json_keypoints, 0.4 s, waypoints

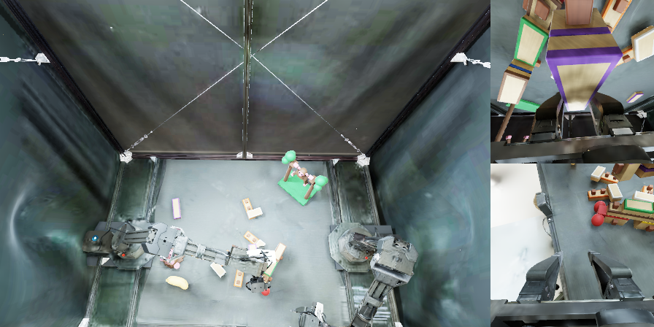R -273 -183 68, 19 76 -63, 97 -26 -1, 46. L -35 -37 102, 36 4 -93, -14 99 -1, 30. Camera -223 8 1241, 45 -1 -89, 1 -100 2
{"right": {"points": [-296.4, -273.4, 142.9, -304.7, -174.2, 68.4, -241.4, -191.2, 67.4]}, "left": {"points": [-78.3, -42.0, 213.4, -38.4, -11.8, 101.4, -31.2, -61.7, 101.9]}}

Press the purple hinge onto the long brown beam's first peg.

{"right": {"points": [-296.0, -275.3, 139.3, -304.4, -176.4, 64.2, -240.4, -193.2, 64.0]}, "left": {"points": [-176.5, -54.6, 219.3, -121.2, -71.0, 113.6, -129.7, -89.1, 113.9]}}
